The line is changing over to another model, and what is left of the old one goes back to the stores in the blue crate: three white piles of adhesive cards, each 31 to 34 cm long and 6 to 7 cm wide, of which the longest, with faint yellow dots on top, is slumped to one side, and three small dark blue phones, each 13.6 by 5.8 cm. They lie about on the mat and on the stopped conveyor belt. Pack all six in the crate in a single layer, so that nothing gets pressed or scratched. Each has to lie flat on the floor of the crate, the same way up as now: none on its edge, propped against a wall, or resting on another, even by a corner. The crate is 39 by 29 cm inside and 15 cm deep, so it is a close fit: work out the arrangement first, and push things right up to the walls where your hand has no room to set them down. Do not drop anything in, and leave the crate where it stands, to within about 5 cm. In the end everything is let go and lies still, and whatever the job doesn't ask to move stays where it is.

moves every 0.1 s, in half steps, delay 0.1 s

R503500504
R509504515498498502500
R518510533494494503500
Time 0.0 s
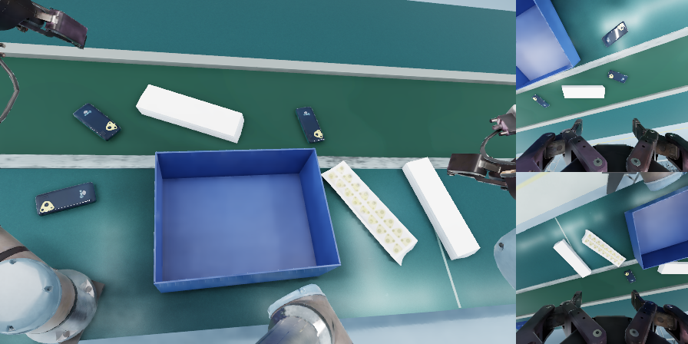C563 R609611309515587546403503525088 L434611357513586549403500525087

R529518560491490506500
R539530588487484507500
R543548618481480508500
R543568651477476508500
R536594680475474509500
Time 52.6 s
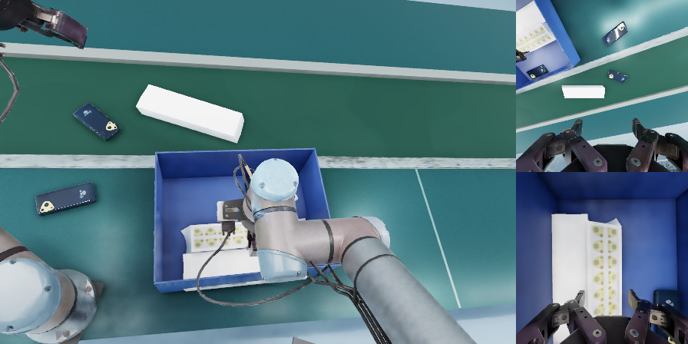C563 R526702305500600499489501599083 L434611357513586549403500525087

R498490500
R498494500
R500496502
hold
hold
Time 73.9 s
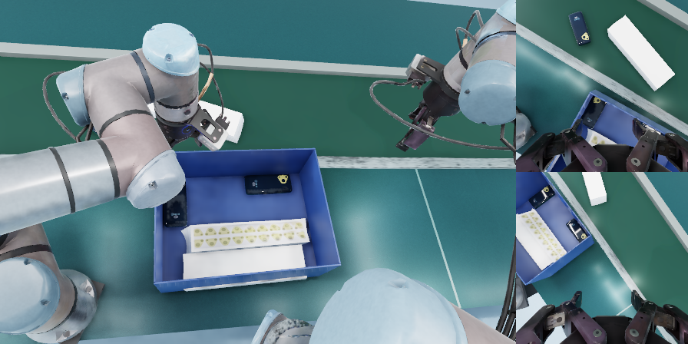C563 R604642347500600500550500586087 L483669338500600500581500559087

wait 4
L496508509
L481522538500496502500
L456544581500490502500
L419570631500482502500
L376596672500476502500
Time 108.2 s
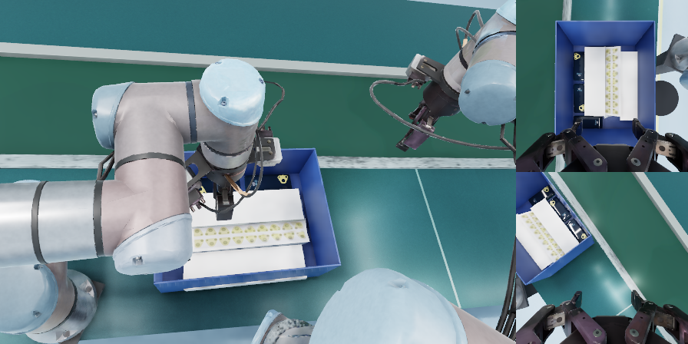C563 R604642347500600500550500586087 L505655310500600500512500401087

hold
hold
hold
hold
hold
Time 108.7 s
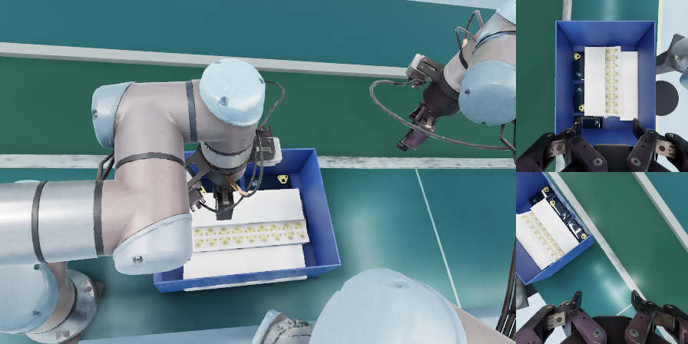C563 R604642347500600500550500586087 L505655311500600500512500401087

hold
hold
hold
hold
hold
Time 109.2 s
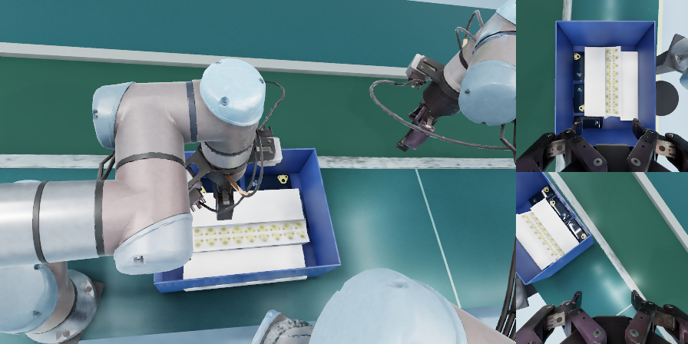C563 R604642347500600500550500586087 L505655311500600500513500401087

done
